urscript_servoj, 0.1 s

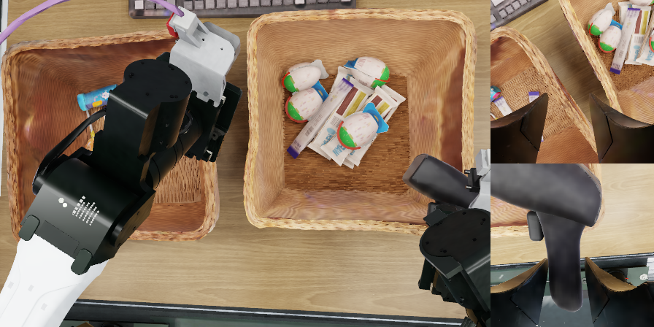R joints 35 72 81 -79 15 37, 205 -192 236, 40 -3 -92, -7 -100 0, 40. L joints -30 95 95 -48 -3 -1, 377 106 242, 59 -29 -76, -45 -89 -1, 45. Camera 286 -11 855, 3 11 -99, 2 -99 -11
servoj([0.6103, 1.2523, 1.4173, -1.3751, 0.2623, 0.6503]) # right
rq_move(132) # right
servoj([-0.5238, 1.6547, 1.6632, -0.8449, -0.0472, -0.0159]) # left
rq_move(115) # left

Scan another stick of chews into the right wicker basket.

rq_move(255) # right
servoj([-0.3214, 1.5492, 1.4388, -0.8668, 0.1089, 0.1691]) # left
rq_move(112) # left
